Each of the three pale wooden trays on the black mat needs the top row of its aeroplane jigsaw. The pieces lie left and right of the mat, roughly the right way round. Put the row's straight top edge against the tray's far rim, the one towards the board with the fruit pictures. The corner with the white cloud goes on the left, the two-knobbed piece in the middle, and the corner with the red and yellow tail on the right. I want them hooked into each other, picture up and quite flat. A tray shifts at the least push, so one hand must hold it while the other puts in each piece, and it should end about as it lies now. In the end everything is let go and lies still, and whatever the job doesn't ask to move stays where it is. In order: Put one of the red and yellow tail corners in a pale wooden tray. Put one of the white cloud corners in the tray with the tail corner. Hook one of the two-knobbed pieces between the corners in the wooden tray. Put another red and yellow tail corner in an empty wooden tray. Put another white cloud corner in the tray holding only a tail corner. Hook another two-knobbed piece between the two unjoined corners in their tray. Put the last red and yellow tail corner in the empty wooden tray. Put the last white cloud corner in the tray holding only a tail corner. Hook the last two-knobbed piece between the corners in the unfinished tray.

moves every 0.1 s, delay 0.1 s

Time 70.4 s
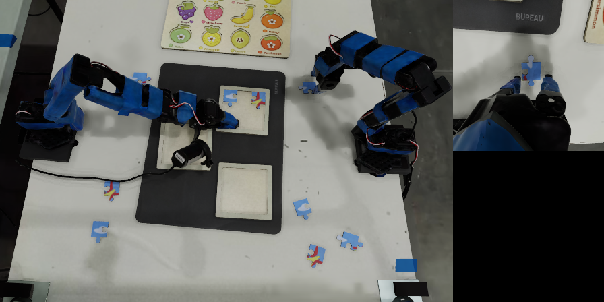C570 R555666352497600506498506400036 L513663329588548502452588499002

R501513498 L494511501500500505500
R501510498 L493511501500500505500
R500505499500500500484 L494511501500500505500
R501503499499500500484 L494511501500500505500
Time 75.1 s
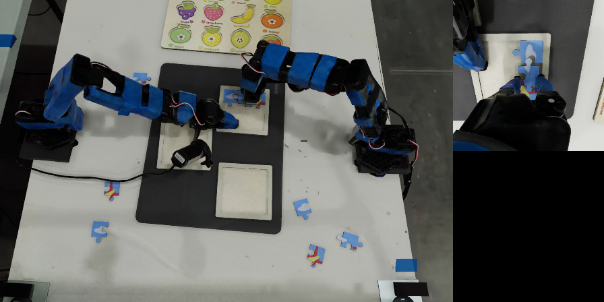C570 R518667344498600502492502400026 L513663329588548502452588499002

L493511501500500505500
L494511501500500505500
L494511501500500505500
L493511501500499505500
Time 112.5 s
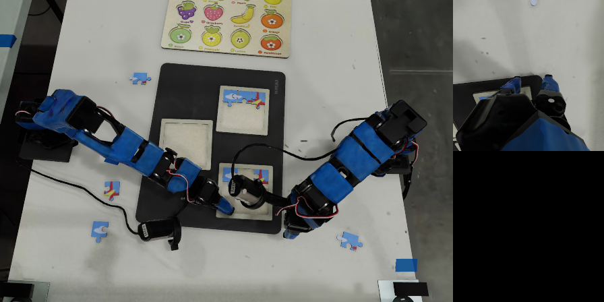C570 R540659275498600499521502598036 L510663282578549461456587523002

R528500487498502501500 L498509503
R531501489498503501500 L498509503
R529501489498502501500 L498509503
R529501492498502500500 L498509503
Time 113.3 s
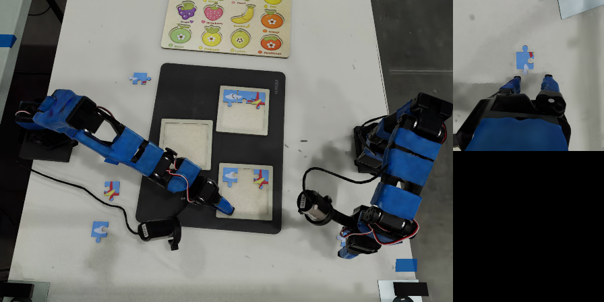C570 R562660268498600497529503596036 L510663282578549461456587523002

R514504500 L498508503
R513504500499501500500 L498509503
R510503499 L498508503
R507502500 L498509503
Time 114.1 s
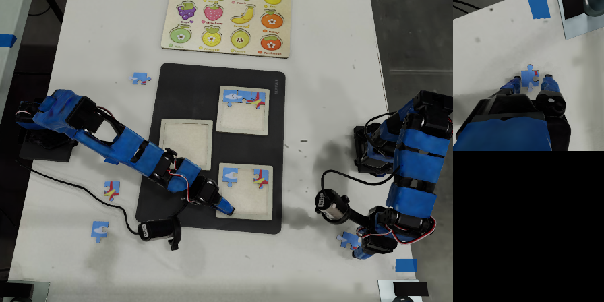C570 R569663268497600495531505595036 L510663282578549461456587523002

R500508500 L498508503
R500505500 L498508503
R500502501 L498508503
L498509503
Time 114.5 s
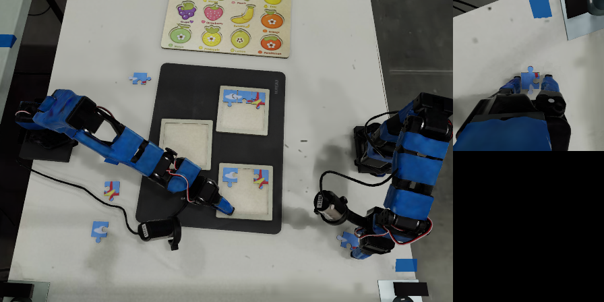C570 R569665268498600496531505595036 L510663282578549461456587523002

L498508503
L498509503
L498509503
L498508503
L498508503
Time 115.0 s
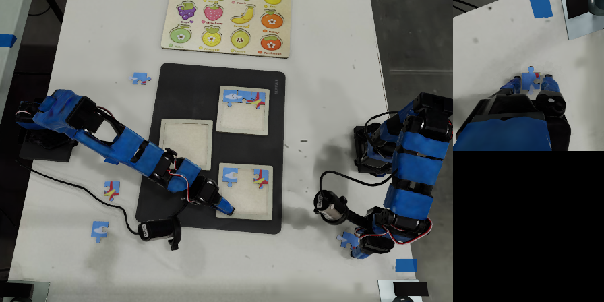C570 R569665269498600496531505595036 L510663282578549461456587523002

L498508503
R500507500 L498508503
R500514501 L498509503
R501514502 L498508503
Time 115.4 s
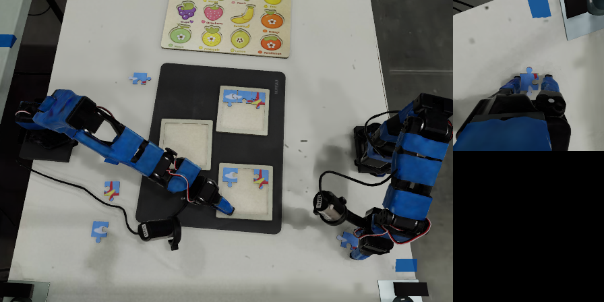C570 R569667268497600494531507595036 L510663282578549461456587523002

R500510502 L498508503
R500505501501501500484 L498509503
R500503501501501500484 L498509503
R501503502502500500490 L498508503
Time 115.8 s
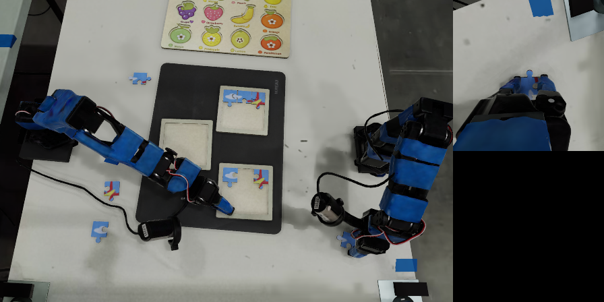C570 R569669268497600494531507595026 L510663282578549461456587523002

R501503502502500500494 L498509503
R500503502501500500494 L498509503
R500504503502500500494 L498508503
R500499501501500500504 L498509503
R500494499 L498508503
R500490499 L498509503
R500487498 L498508503
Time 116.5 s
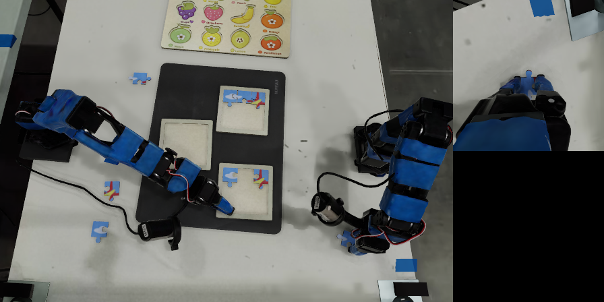C570 R569669269498600496531505595026 L510663282578549461456587523002

R488482497498499501500 L498509503
R477478497497498501500 L498508503
R466483501499498501500 L498509503
R461489504500498501500 L498509503
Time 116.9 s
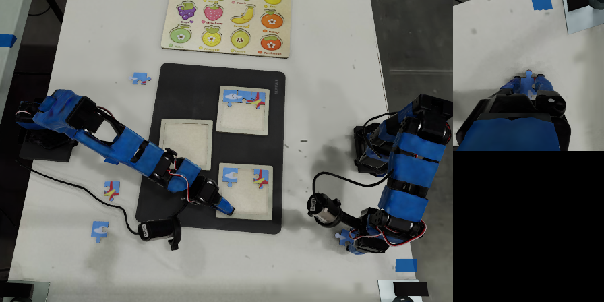C570 R565664268497600497527504596026 L510663282578549461456587523002

R465493506501499500500 L498509503
R466494509501499500500 L498508503
R463494512500498500500 L498508503
R465495512500499500500 L498509503
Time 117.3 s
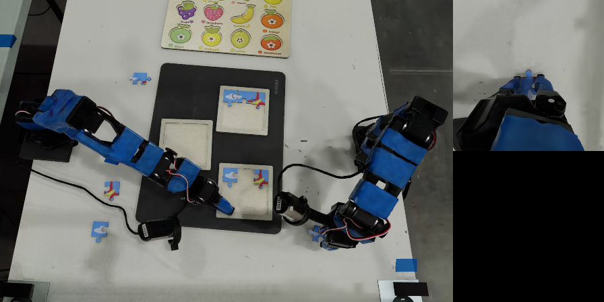C570 R552662271498600498521502598026 L510663282578549461456587523002

R467496515500499500500 L498509503
R466496519500498500500 L498508503
R469497520500499500500 L498508503
R471497522500499501500 L498509503
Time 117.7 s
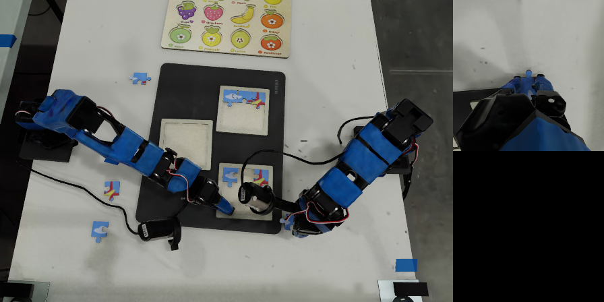C570 R539662276498600499516501599026 L510663282578549461456587523002

R470497525500499500500 L498509503
R472497525500499500500 L498509503
R474498527500499500500 L498509503
R476499529500499500500 L498508503
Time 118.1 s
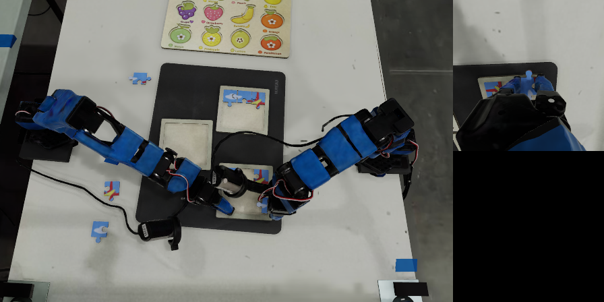C570 R529662285499600500511501599026 L510663282578549461456587523002

R479499528500500500500 L498509503
R486497519 L498509503
R489498516500500501500 L498509503
R490500517 L498509503
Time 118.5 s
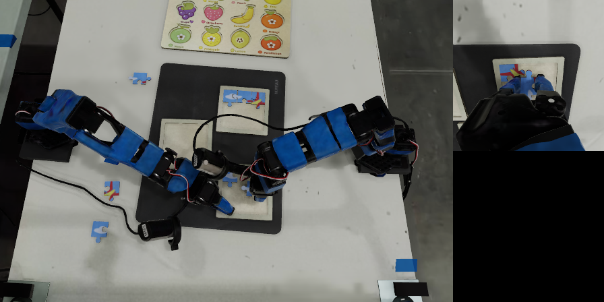C570 R522663293500600500508500600026 L510663282578549461456587523002

R490500518 L498509503
R491499515500500501500 L498509503
R492498513 L498509503
R495500509 L498509504502500503500
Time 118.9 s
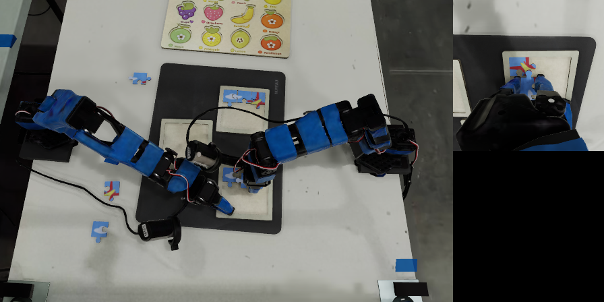C570 R520664297500600500506500600026 L510663282578549461456587523002

R497502507 L498509503
R498504506 L498509503
R497503506 L498508503
R498502506 L498510504501499503500
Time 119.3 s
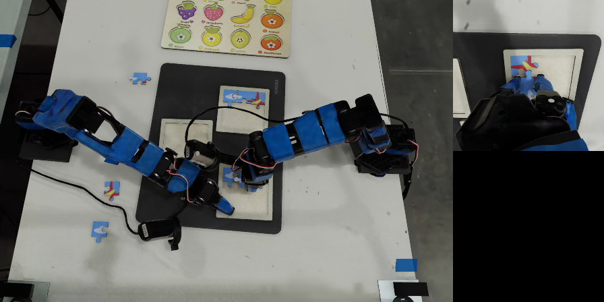C570 R519666297500600500506500600026 L510663282578549461456587523002

R497501506 L498508503
R497499506 L498508503
R497498505 L498508503
R497498506 L498509503
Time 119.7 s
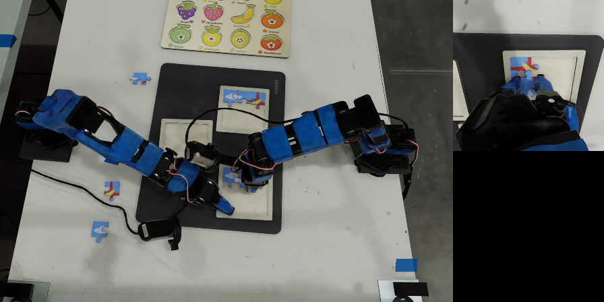C570 R519667297500600500506500600026 L510663282578549461456587523002

R497498506 L498508503
R497497506 L498509503
R497498506 L498509503
R498498504 L498508503
R499498502 L498509503
R499498501 L498509503
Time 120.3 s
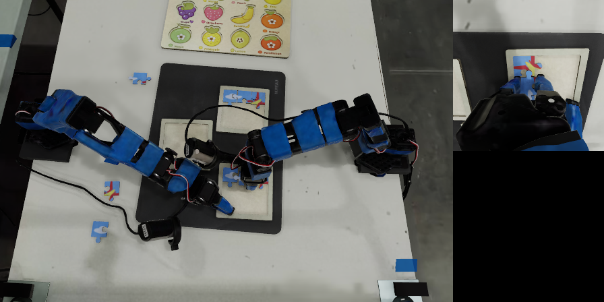C570 R519667299500600500507500600026 L510663282578549461456587523002

L498509504
L498508503
L498509503
R499500500 L498509503
L498508503
L498508503
L498509503
L498509503
L498508503
L497509503
L498508503
L498508503
L498508503
L498509503
R499499500 L498508503
R498500500 L498508503
L498508503
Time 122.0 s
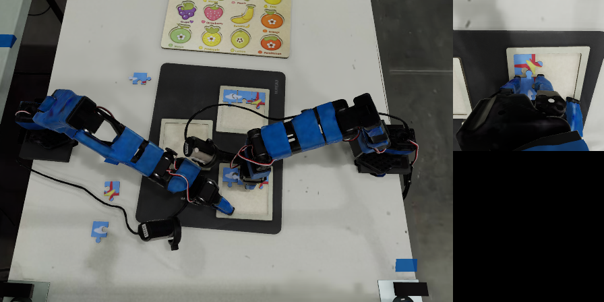C570 R518667299499600499507501600026 L510663282578549461456587523002

L498509503
L498509503
L498509504
L497509503
L498509503
L498508503
L498508503
R502500501 L498508503
R502500501 L498509503
L498509503
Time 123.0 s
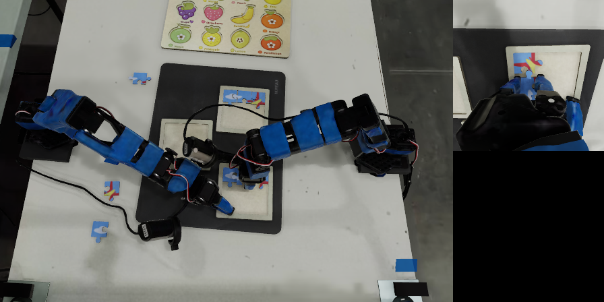C570 R518667299500600500507500600026 L510663282578549461456587523002

L498509504501499503500
L498509503
L498509503
L498508503
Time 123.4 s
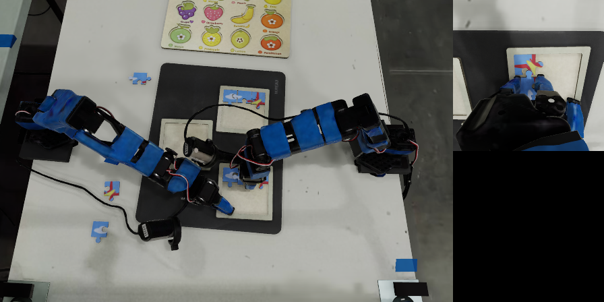C570 R519667299500600500507500600026 L510663282578549461456587523002

L498509504502500503500
L498509503
L498509503
L498509503
L498509504
L498509503
R500500500500500501514 L498509503
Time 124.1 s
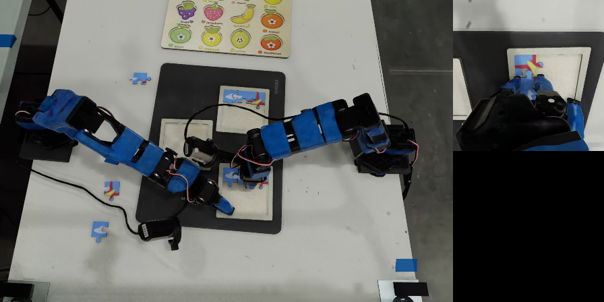C570 R519667299500600500507500600026 L510663281578549461456587523002

R500500500500500501507 L498508503
L497508503
L498509503
L498508503
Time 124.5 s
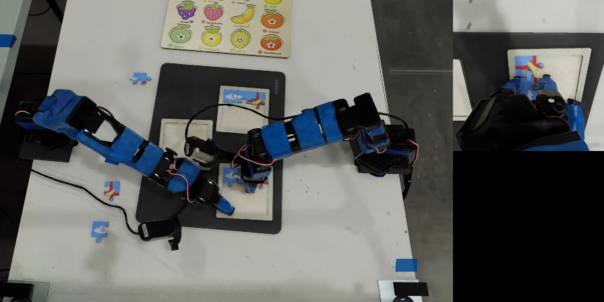C570 R519667299500600500507500600034 L510663281578549461456587523002

L498508504
L498509503
R500501510500500501517 L498509504
R499501519500500501517 L497508503
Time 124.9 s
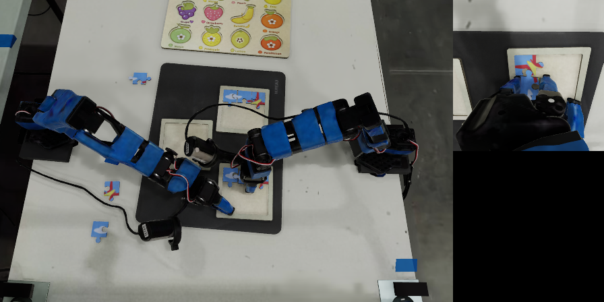C570 R519667300499600500506501600039 L510663281578549461456587523002

R501506515500501499512 L498509503
R502511506 L498509503
R501506506 L497509503
R500500510500500500500 L498508504
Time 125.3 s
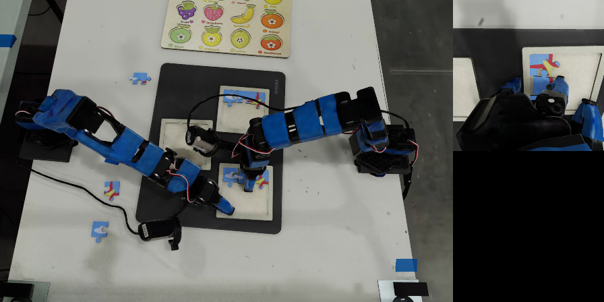C570 R518669305498600499507501600051 L510663281578549461456587523002

R501499509 L498509503
R502501506 L498509503
R501502497 L497508503
R502504490500500497500 L498509504
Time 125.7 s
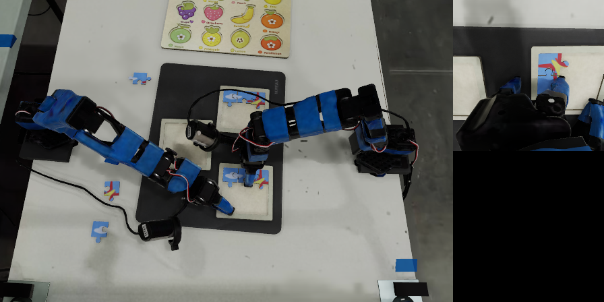C570 R518669307497600499506501600051 L510663281578549461456587523002

R497503493 L498508503
R494502498 L498509503
R498501502500500499500 L498508503
R500500505 L497508503
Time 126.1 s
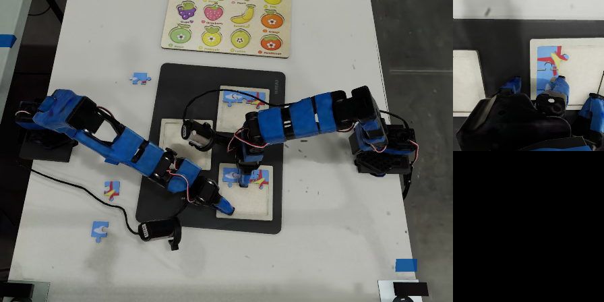C570 R516669307497600499507501600051 L510663281578549461456587523002

R502500504 L498509503
R503500503 L498508503
R504501500 L497508503
R506502497 L498509503
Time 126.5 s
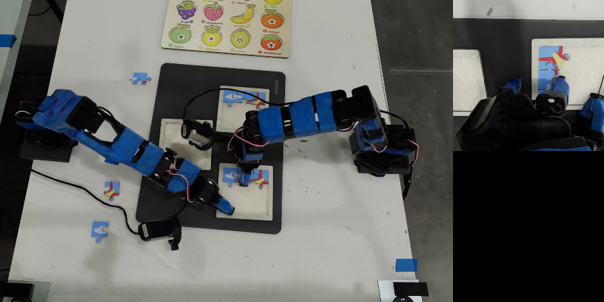C570 R516669307497600499506501600051 L510663281578549461456587523002

R505502496 L498508503
R502502494500500498500 L498508504
R501496493 L498509504
R500489493500500500500 L497509503
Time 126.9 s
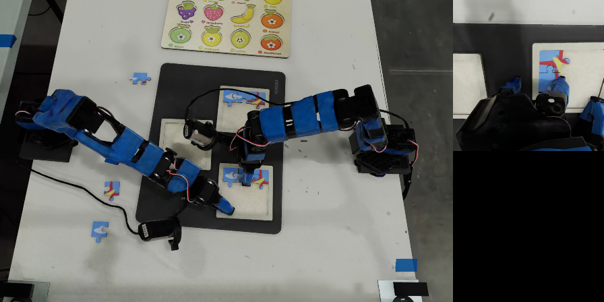C570 R517668308498600499507501600051 L510663281578549461456587523002

R500484494 L498509503
R501481494 L498509503
R505480498500499500469 L498508504
R510482502500499499469 L498508504
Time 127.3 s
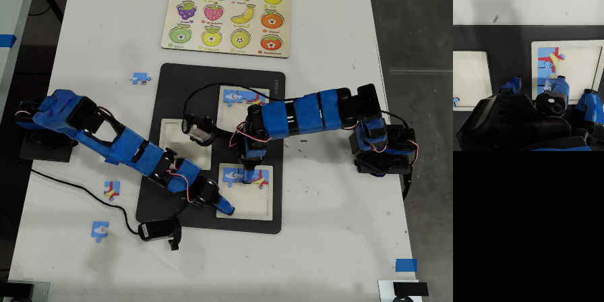C570 R518663308498600499507501600046 L510663281578549461456587523002

R515489504500500499480 L498508503
R519497505500500499495 L498508503
R516499505 L498509503
R512498505 L498509503
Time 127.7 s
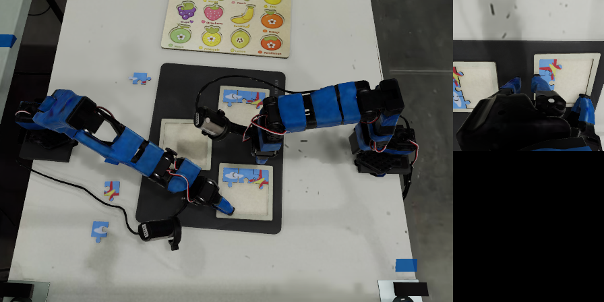C570 R524658309499600500507501600021 L510663281578549461456587523002

R510499504 L498508504
R508500503 L498508504
R507501502 L498509503
R506500502 L498509503
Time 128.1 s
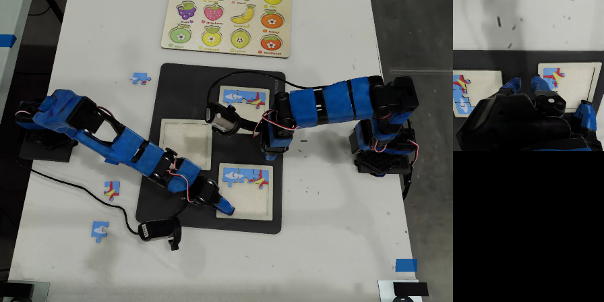C570 R528658310499600500507501600021 L510663281578549461456587523002

R507500502 L498509504
R507500502 L498508504
R504500501 L497509503
L498509503
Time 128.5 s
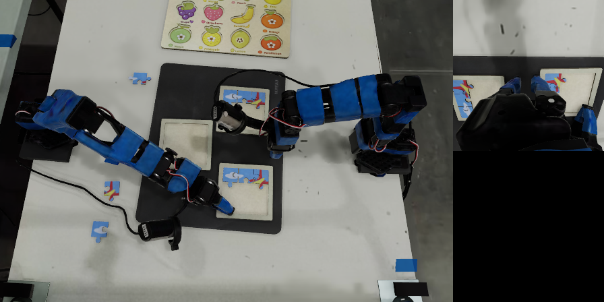C570 R530658311499600500507501600021 L510663281578549461456587523002

L498508503
L498508503
L498509503
L498508503
L498508503
L498509503
R495497498500496504485 L502494501499499498500
R491494497500493507485 L506479499497499494500
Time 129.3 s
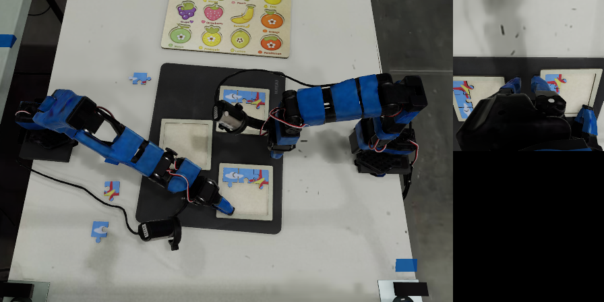C570 R530658311498600499506501600017 L510663281578549461456587523002

R492494496500493506492 L507476499497499493500
R489497496500490507500 L508470498496499492500
R484498496501487510500 L510462497495499489500
R482498495501486511500 L512454496493500486500
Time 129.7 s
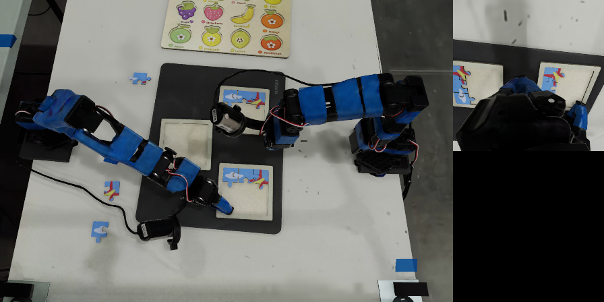C570 R526657311489599499495500600002 L510663282577551461455586523002

R482498495502486511500 L514445495492499483500
R483498495502486511500 L513451496475490494540
R483498495503486511500 L512459497458480505540
R483498495503486511500 L504464497471486505531
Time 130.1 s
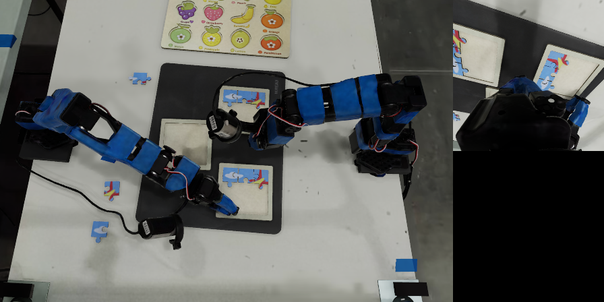C570 R518656310470595498474494596002 L510660282578549461444582491034

R483498494503486511500 L498465496487495501512
R483499494504487511500 L494462494487496501500
R483500493504487511500 L492463493486495502500
R484501493505487510500 L492462493486494502500
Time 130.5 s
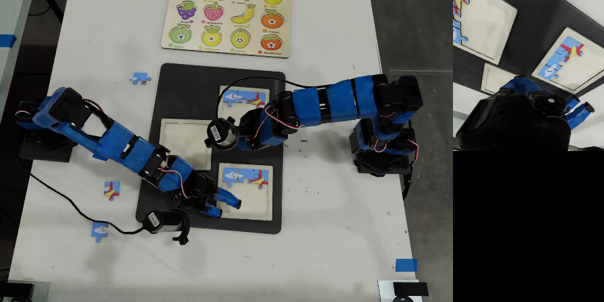C570 R510655310455589497460482590002 L504660281571559461431568477045

R485502493506486510500 L492463493486493503500
R485502492506486511500 L492464494486493502500
R485503492506487511500 L491465494487493502500
R484502491506487511500 L491466494487492503500
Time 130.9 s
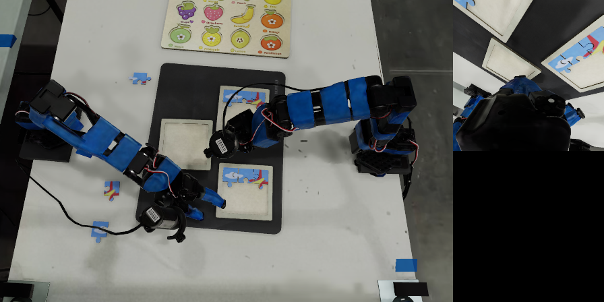C570 R504655310441581496451468581002 L497659280563568462422552465045

R484502491507488511500 L492466493487492503500
R484503490507488511500 L492467494488491503500
R484505489508488511500 L491468494488491503500
R483507489508488512500 L491469494489491502500
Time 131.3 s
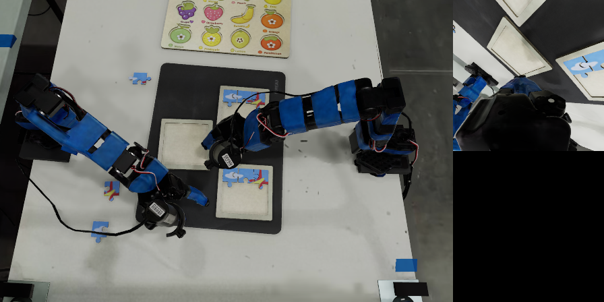C570 R497656310429571496447451569002 L488658280552578465419532451045

R484509489509488512500 L492469494489490502500
R488514490507490509500 L492471495489489503500
R491518490505493506500 L491472495490489502500
R498520491503495500500 L491472496491489502500
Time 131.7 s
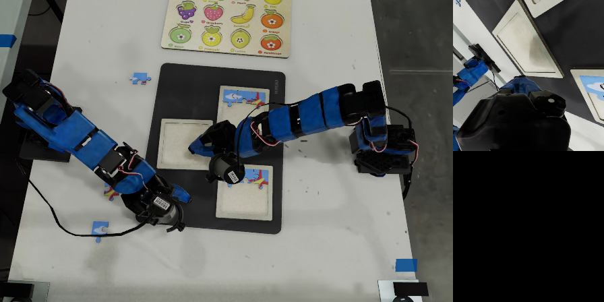C570 R490660309420559495448435556002 L480658281541586469424514437045

R504519491501496495500 L491473496491489502500
R505515491501497495500 L492474496491488502500
R505514492501497496500 L492475496492487502500
R505514492501497496500 L492476496492487502500
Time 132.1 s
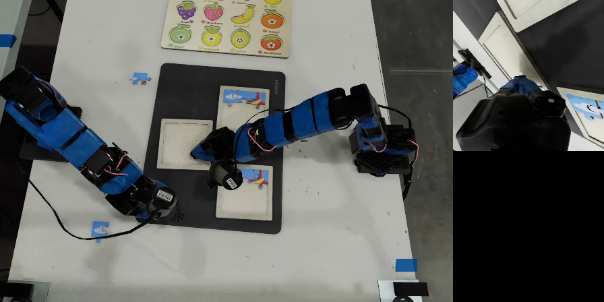C570 R491667309423563495445437554002 L472657282529593476435501424045

R507517492501497494500 L492477496492487501500
R508519492501497493500 L492478497493487500500
R511522492501497492500 L492479497493487500500
R511520492501497492500 L492481497494487500500
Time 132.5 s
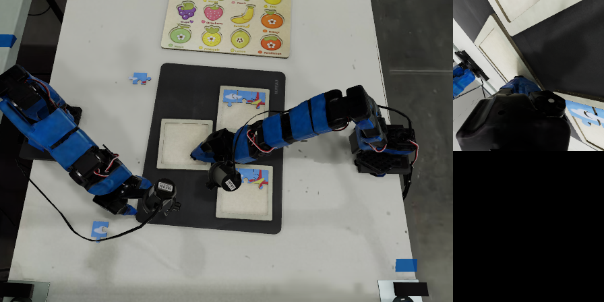C570 R491669309423563495445437554001 L463657284518597485454495411045

R510518493501497492500 L492482497495487501500
R510518493501497492500 L492484498495486500500
R510517492501497493500 L493485498495486499500
R511517493501497492500 L493487499496486499500
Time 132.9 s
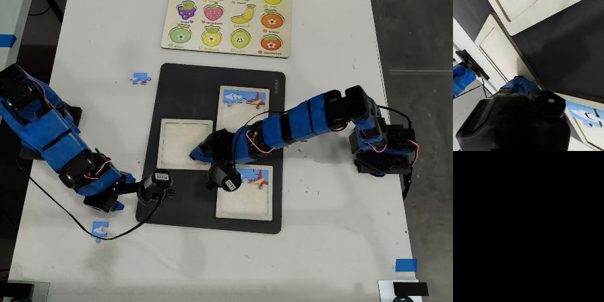C570 R491669309422563495445436554001 L456657287507600496474497403045

R510517493501497492505 L492489499496485499500
R509515493501498493505 L493492499497485498500
R509514494500498494505 L493494498497486498500
R509514494501498494505 L500492495494492495500
